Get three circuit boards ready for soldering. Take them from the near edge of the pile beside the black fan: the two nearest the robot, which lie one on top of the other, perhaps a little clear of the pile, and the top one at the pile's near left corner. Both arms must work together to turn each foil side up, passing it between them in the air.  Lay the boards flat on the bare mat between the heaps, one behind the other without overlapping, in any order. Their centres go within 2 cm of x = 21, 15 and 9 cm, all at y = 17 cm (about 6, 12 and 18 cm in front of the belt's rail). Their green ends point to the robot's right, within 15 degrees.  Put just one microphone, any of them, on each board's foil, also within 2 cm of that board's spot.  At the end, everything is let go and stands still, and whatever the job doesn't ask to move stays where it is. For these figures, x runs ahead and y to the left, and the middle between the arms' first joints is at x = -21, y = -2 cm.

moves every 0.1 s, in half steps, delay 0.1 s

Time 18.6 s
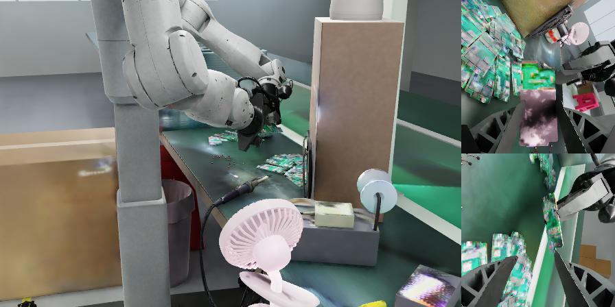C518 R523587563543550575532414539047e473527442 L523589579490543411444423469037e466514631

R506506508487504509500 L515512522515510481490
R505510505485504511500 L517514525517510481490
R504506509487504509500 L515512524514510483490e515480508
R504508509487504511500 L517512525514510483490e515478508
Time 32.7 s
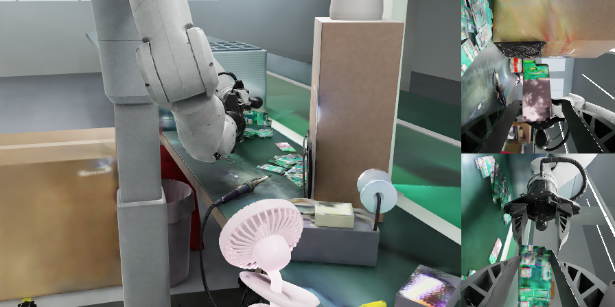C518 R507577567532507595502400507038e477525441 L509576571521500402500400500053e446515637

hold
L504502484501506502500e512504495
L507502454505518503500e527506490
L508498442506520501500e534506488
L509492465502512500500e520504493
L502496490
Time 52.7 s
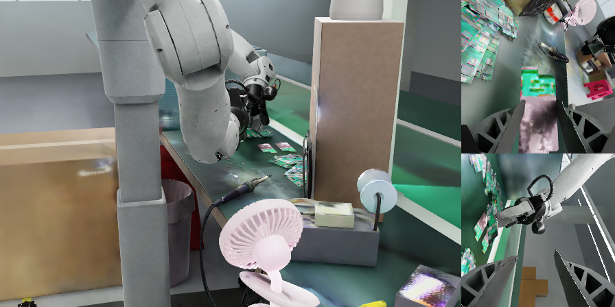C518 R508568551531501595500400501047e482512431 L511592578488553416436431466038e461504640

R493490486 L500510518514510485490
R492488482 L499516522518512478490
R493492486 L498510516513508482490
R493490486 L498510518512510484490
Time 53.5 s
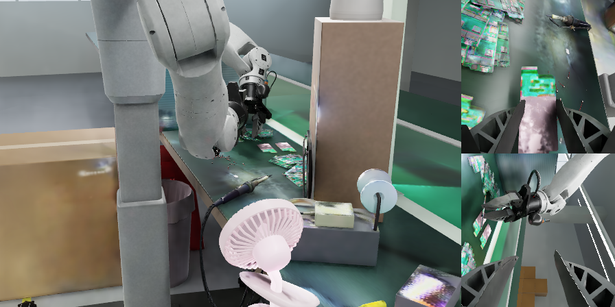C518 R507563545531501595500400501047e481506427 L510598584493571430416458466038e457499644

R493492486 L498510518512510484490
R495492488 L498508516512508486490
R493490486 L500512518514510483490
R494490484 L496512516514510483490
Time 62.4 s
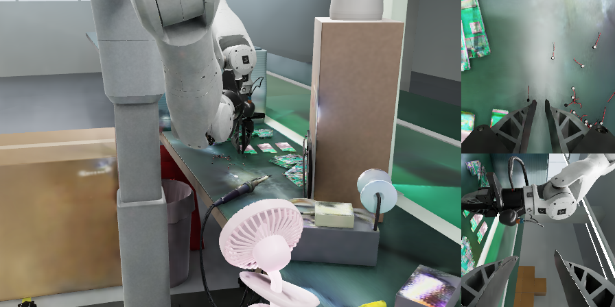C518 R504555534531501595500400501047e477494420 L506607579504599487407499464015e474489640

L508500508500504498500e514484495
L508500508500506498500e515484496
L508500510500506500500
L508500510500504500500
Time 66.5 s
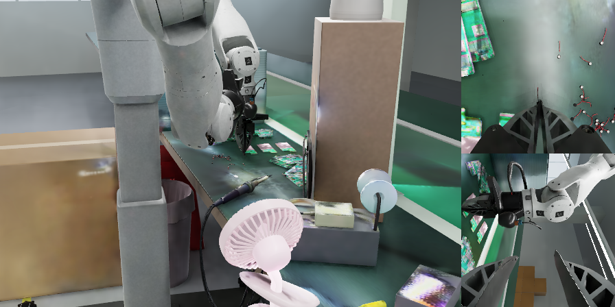C518 R504555534531501595500400501047e477494420 L507607580504599486405499469002e477486639

L514462551
L513484522
L503496503
hold
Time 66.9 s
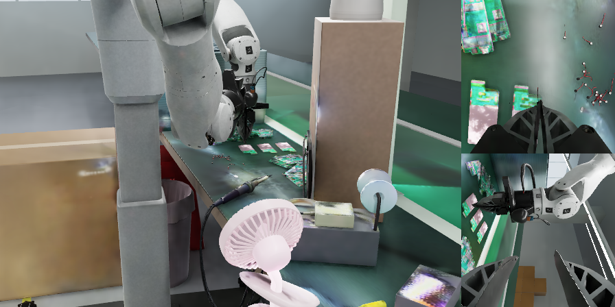C518 R504555534531501595500400501047e477494420 L508602587504599487405500469002e473481643

hold
L504500501
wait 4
L505510522e495502503
L507530564e481506510
L501536581e476506513
L493524552e486504507
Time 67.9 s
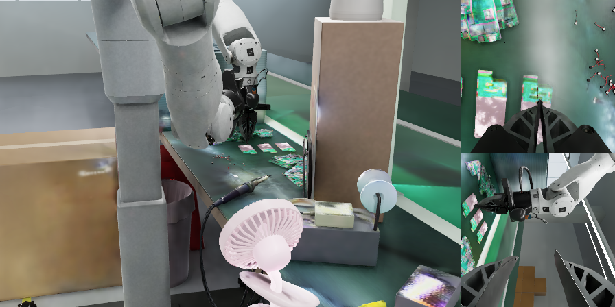C518 R504555534531501595500400501047e477494420 L510605594505599486405501470002e471481643

L494508515
L496502501
L496500501
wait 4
L500506500
L500512500
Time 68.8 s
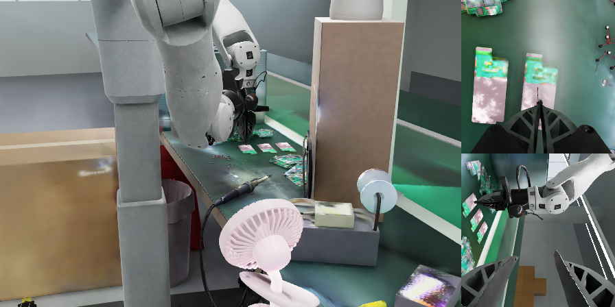C518 R504555534531501595500400501047e477494420 L509607599504599487405500469002e470482644

L500512498
L501508496
L503502497500500500513
L503500497500500500513
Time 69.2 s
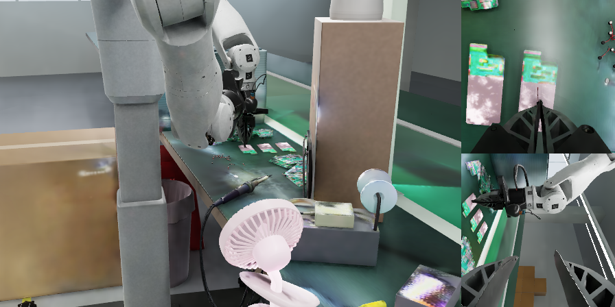C518 R504555534531501595500400501047e477494420 L509609599504599487405500469004e470482644

L505500497500500500509
L505500497
L505498497
hold
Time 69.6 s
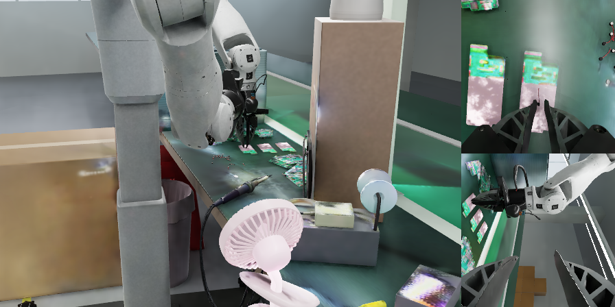C518 R504555534531501595500400501047e477494420 L509609599504599487405500469014e470482644

hold
L500492498
L500484498
L499468477
L496456458
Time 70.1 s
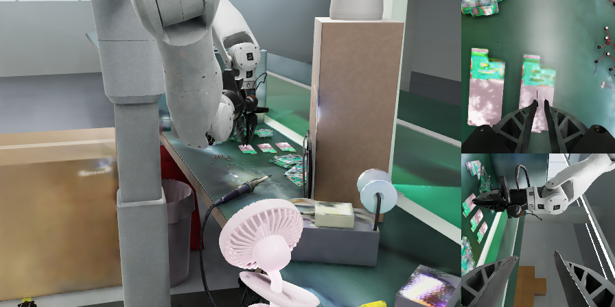C518 R504555534531501595500400501047e477494420 L509607598503599487405499469014e470482644

L497448436
L496446431
L499466454
L502488482
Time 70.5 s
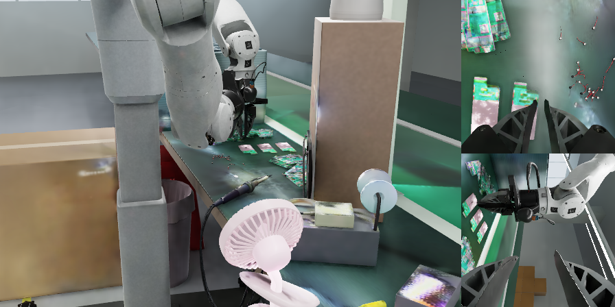C518 R504555534531501595500400501047e477494420 L507598586504599487405499468014e471480644

hold
hold
L503514480e513514491
L498544434e539550466
L480566386e553584443
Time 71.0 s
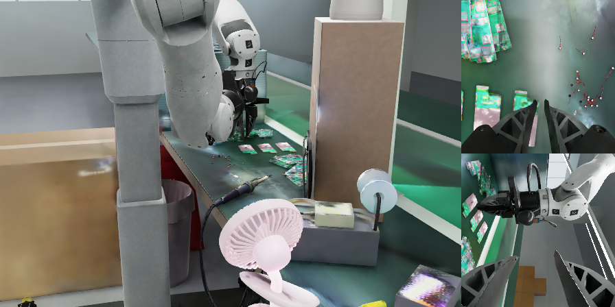C518 R504555534531501595500400501047e477494420 L509599583505599488405501468014e473482642

L469558390e542578446
L474530438e517542471
L490510483
hold
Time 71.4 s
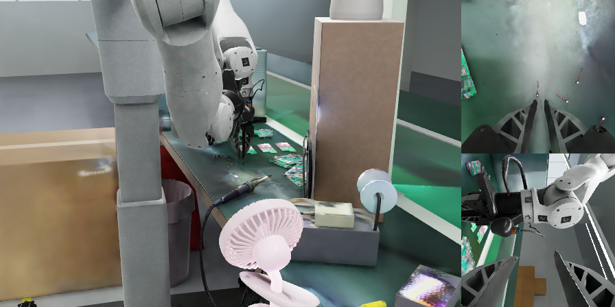C518 R504555534531501595500400501047e477494420 L505607567504599487405500469014e480493634

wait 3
L500502498
L501504494
L502506492
L501508494
L501506496e517490488
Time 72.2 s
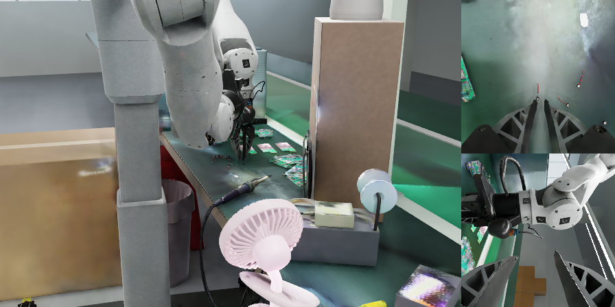C518 R504555534531501595500400501047e477494420 L506608566504599487405500469014e480494633

L501506496e519486488
L504504501
L504502501
L502502500
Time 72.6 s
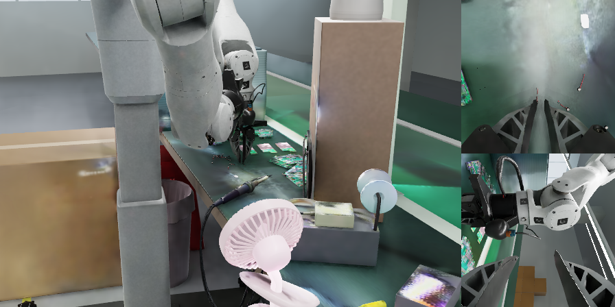C518 R504555534531501595500400501047e477494420 L506609565504599487405500469014e483493631

hold
L500502502e512488493
L500504502e515486491
L503502503
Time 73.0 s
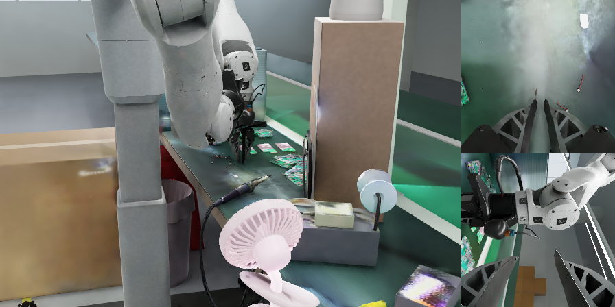C518 R504555534531501595500400501047e477494420 L505610565504599487405499469014e484492631

hold
L502504500
L500500500
hold
hold
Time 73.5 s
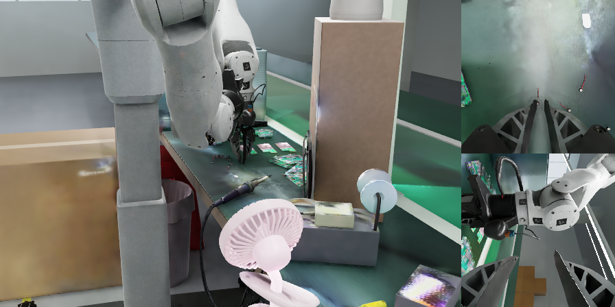C518 R504555534531501595500400501047e477494420 L506610565504599487405500469014e485491630

hold
L500500500500500500495
L500500500500500500495
L500500500500500500495
L500500498500500500495
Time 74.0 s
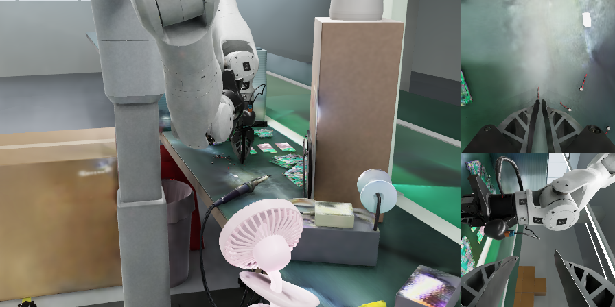C518 R504555534531501595500400501047e477494420 L506610566504599487405500469006e485491630

L500500498500500500495
hold
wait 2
L500492502500500500506
L501482502
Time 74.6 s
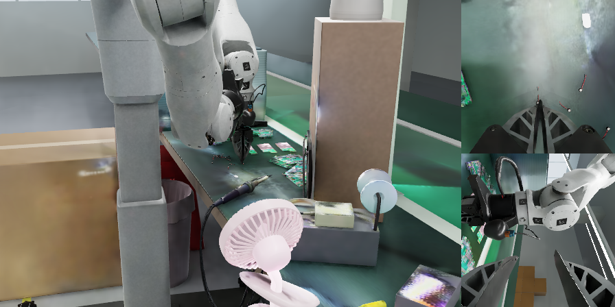C518 R504555534531501595500400501047e477494420 L506609565504599487405500469002e484490631

L517460533
L533444559
L547438579
L548436582e478422532
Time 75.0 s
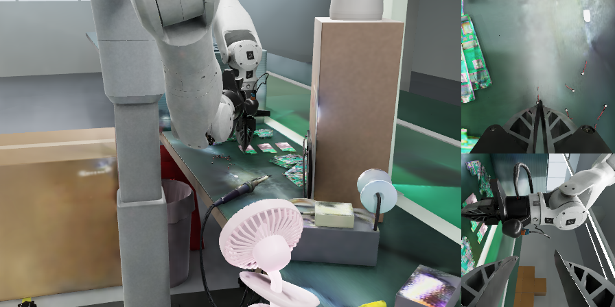C518 R504555534531501595500400501047e477494420 L509600574503599486405499469002e482483635

L532460553e487448518
L519484523
hold
hold
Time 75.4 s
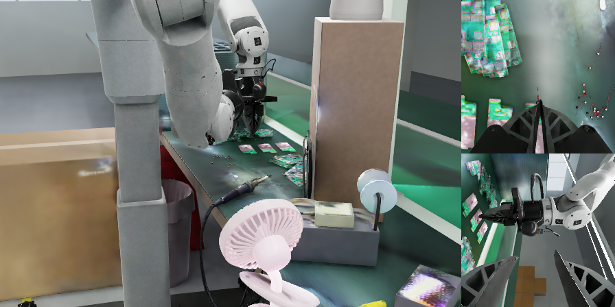C518 R504555534531501595500400501047e477494420 L514596580504599487405500469003e480475638

hold
L505508512e500500500
L525528539498498500500e502504499
L546548575e505510495
L550556601e506514493
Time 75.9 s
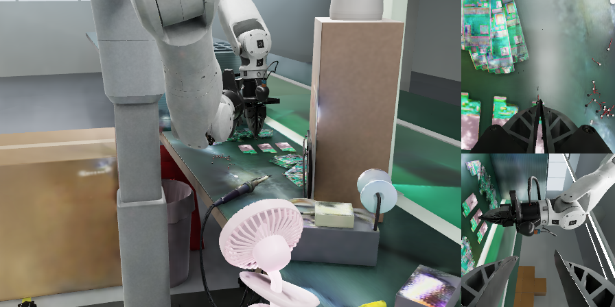C518 R504555534531501595500400501047e477494420 L519600587505599485405500468003e481476638

L539550602504500501500e506514493
L521532575e503510495
L506514532e502506499
L501506506
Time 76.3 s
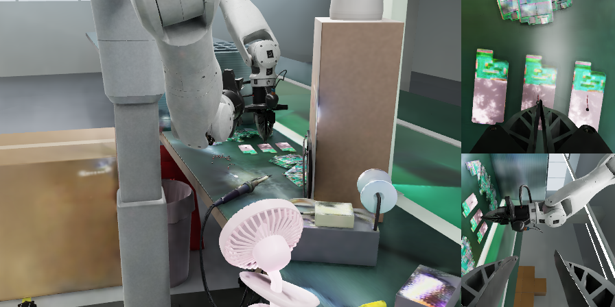C518 R504555534531501595500400501047e477494420 L524606602505599487405500468003e481478637

L499502498
hold
hold
hold
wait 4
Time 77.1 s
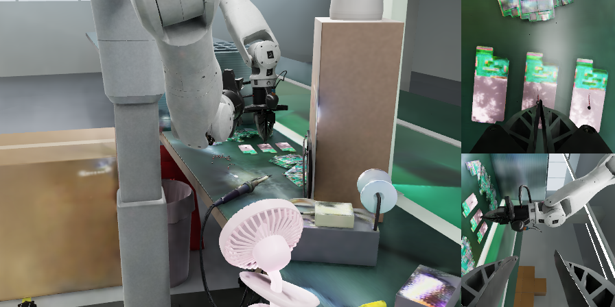C518 R504555534531501595500400501047e477494420 L524607602504599487405500468003e482478637

L500506500
L500510500
L500510500
L502508500
L502504500500500500514
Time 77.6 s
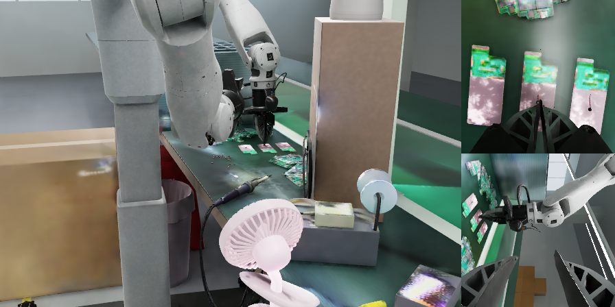C518 R504555534531501595500400501047e477494420 L524608602504599487405500469003e482479636

L502502500500500500512
L502500500500500500508
hold
hold
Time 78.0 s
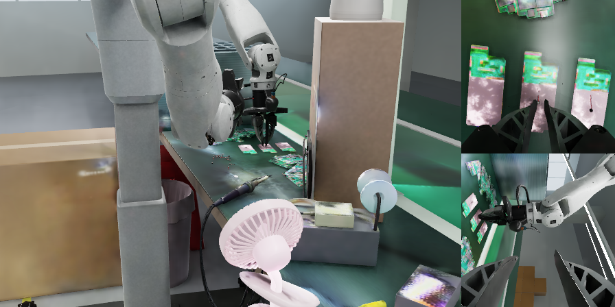C518 R504555534531501595500400501047e477494420 L524609602504599487405500469014e482479636

hold
L500490500
L499480498
L480458472500506500500
L461442447500510498500
L455434431500514498500
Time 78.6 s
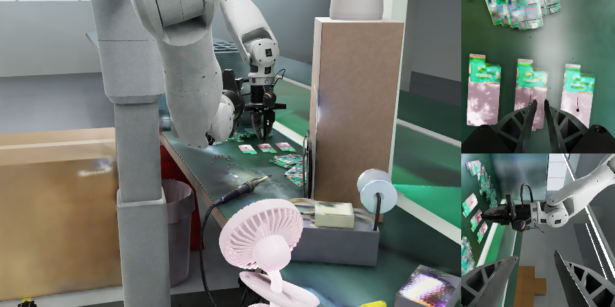C518 R504555534531501595500400501047e477494420 L521604597503599487404499471014e481476637

L453434431500514500500
L475460459498508500500
L495484486
L503498503
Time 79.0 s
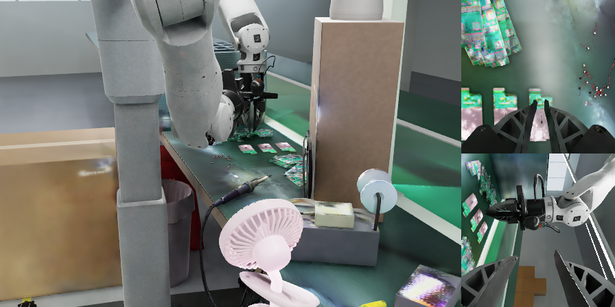C518 R504555534531501595500400501047e477494420 L514594587502599486402499478014e479471639

hold
hold
L493510488502502499500e507508496
L469534451504508499500e524534479
L432560401501518502500e542566461
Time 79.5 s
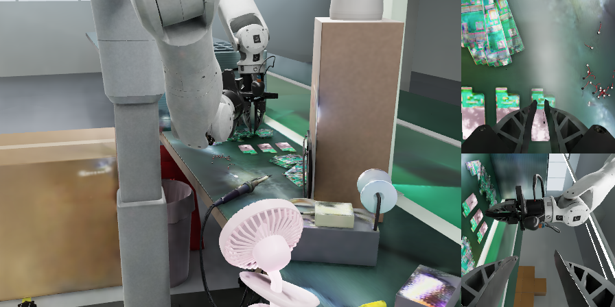C518 R504555534531501595500400501047e477494420 L514595585504599488402501479014e480472638

L402568369497524503500e546586447
L398558368495524505500e536586447
L419536402495518505500e522564460
L460516453497508503500e509532480
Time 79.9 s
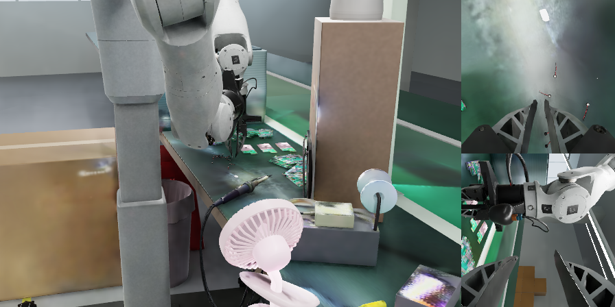C518 R504555534531501595500400501047e477494420 L499606564502599487400501493014e487485630

L487504486
hold
hold
hold
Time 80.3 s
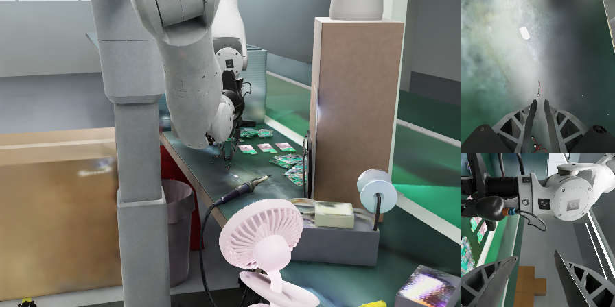C518 R504555534531501595500400501047e477494420 L495607560501599486400500495014e488489627

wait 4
L499504498
L499506496
L499508494
L502506492
L501506494
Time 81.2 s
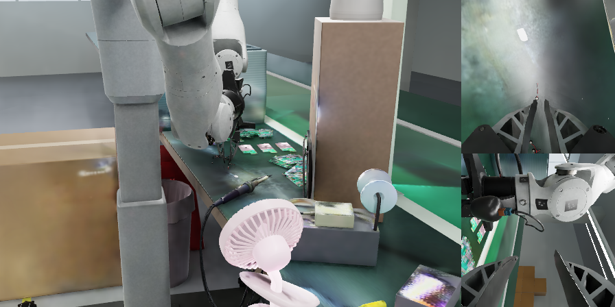C518 R504555534531501595500400501047e477494420 L495609559500599486400500495014e489489626

L501504496e511494488
L500506498e513492489
L503504503
L503502503
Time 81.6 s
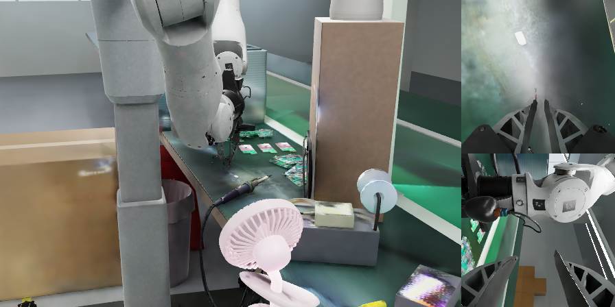C518 R504555534531501595500400501047e477494420 L495610558500599486400499495014e490489625

hold
L501502502
hold
L501502502
L502502500e511492490
L500500500
hold
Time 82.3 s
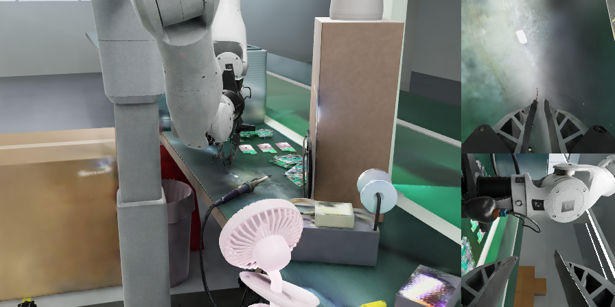C518 R504555534531501595500400501047e477494420 L495610558500599486400500495014e491489624

hold
hold
L500500500500500500495
L500500500500498500495
L500500500500498500495
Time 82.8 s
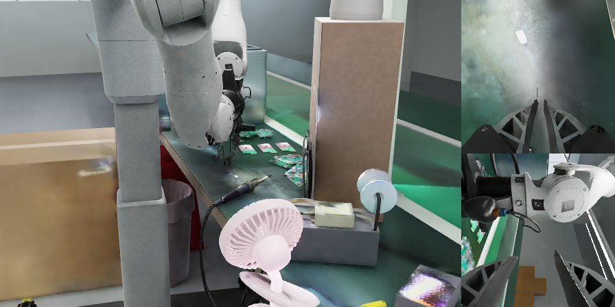C518 R504555534531501595500400501047e477494420 L495610558501599486400500495010e492488624

L498500500500500502495
L498500500500500502495
hold
hold
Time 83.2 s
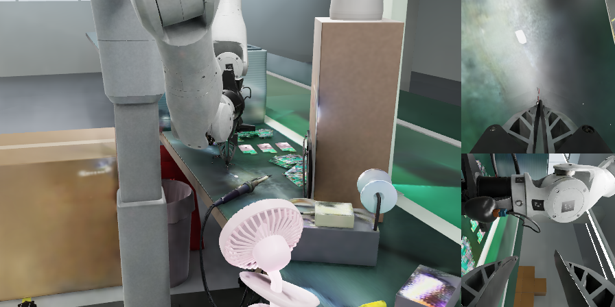C518 R504555534531501595500400501047e477494420 L495610558500599486400499495003e492488624

hold
L502490500500500500506
L503480503
L526458527
L551442552
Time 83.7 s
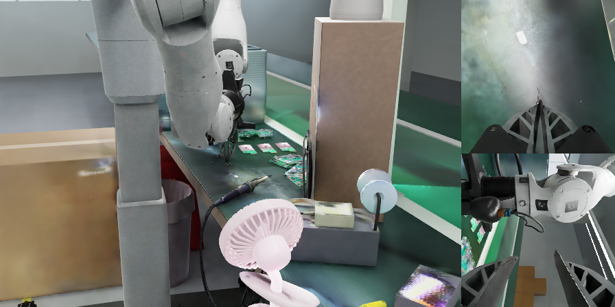C518 R504555534531501595500400501047e477494420 L496606559499599486400498495003e491484626

L570434567
L572434569
L547458544
L524484520
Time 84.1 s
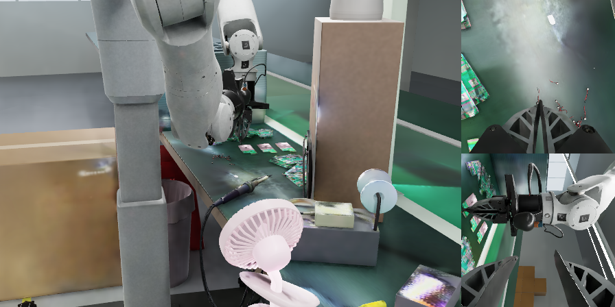C518 R504555534531501595500400501047e477494420 L508595571500599486400499494003e489473630

hold
hold
hold
L505504503e500502500
L521512513498498500500e500504498
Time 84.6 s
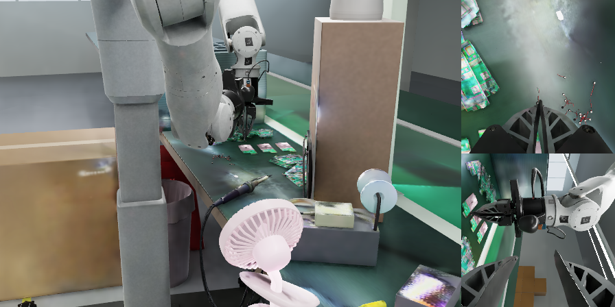C518 R504555534531501595500400501047e477494420 L508595571500599486400499494003e488471631

L542526529498496500500e503510495
L560536548500494500500e508514492
L572540561500496502500e509518488
L577540572e509520488
